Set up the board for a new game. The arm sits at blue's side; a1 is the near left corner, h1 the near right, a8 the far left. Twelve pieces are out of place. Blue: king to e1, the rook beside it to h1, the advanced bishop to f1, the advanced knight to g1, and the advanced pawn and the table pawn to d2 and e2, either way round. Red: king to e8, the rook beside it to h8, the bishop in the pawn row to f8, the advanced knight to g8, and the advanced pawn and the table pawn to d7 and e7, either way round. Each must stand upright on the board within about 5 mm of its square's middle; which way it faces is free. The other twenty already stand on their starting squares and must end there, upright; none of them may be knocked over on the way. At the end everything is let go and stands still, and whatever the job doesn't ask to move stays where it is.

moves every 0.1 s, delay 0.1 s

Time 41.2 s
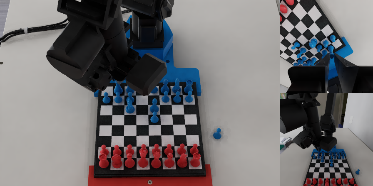C554 R492653366509599508422502562009

R500485501
R500485500
R500488500
R500493500
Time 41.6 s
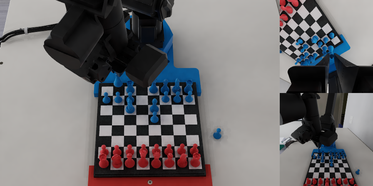C554 R492648367509599509422502562009

R499497500
hold
hold
hold
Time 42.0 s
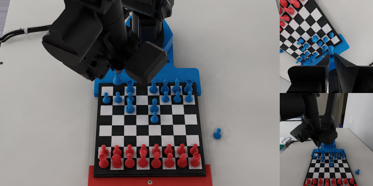C554 R492647367509599509422502562009

hold
R503498500500501500500
R507496499499502500500
R519496499499506499500
R529497500500509498500
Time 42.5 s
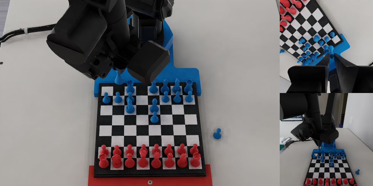C554 R494646366508599508423501563009

R526500501500509498500
R519502501500507499500
R509508500
R503513499
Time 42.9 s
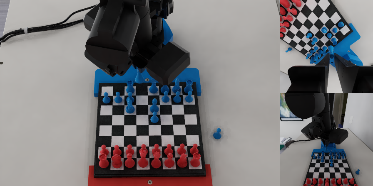C554 R503646367510599507430502571009

R500517500
R500519500
R501514500
R501508500
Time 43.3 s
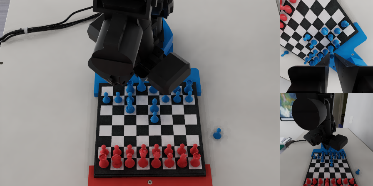C554 R503652366510599507430502572009

R500503499500500500506
R500502500501500500506
hold
hold
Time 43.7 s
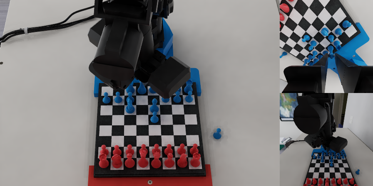C554 R503653366510599508430502571015

hold
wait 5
R499494501
R498489501
R495486501501506498500
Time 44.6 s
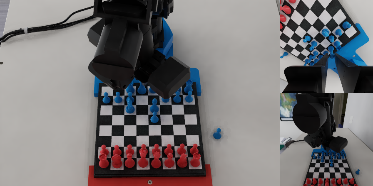C554 R503652366510599507430502572014

R493486502503510496500
R489496501504515494505
R488506501505516493505
R491511501504513494500
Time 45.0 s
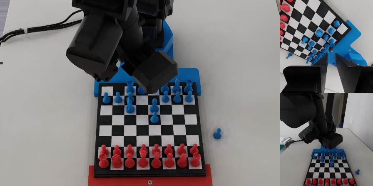C554 R500649367518598510443502582017

R495511500503508496500
R498507500501504498500
R499502500
hold
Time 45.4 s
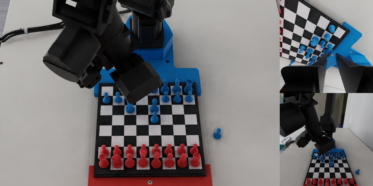C554 R498652367523597511452502588019

hold
hold
hold
R501503499
R501505499
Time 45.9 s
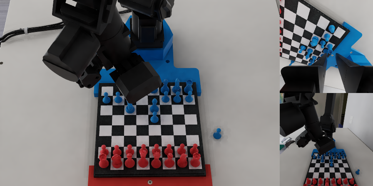C554 R498652367523597511452502588019

R501508499
R500510499
R500508500
R500505500
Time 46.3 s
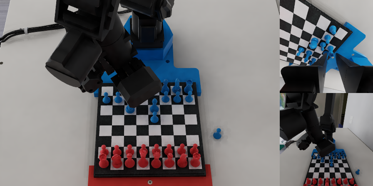C554 R498655367523597510451502587019

R500502500500499500491
R501500500500499500491
hold
hold
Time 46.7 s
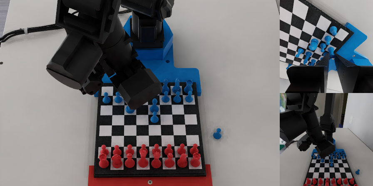C554 R498656367523597511451502587010

hold
R500498500
R500495500
R500492500
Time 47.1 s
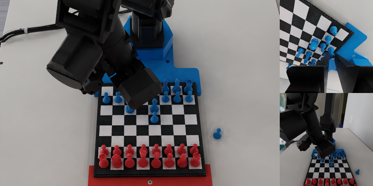C554 R498656367523597511451502587010

R500491500
R500495500
hold
hold
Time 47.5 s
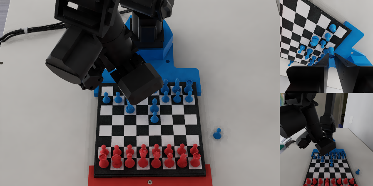C554 R498653367523597511451502587010

hold
R495499500500499501500
R490498499500497501500
R480500499500493500500
R472502499501491501500
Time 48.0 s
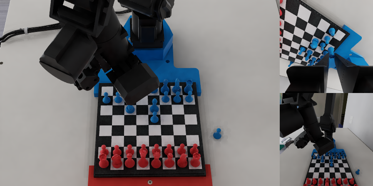C554 R495653366523597511449502586010

R476506499501492501500
R483509499501494501500
R492508500
R497505500
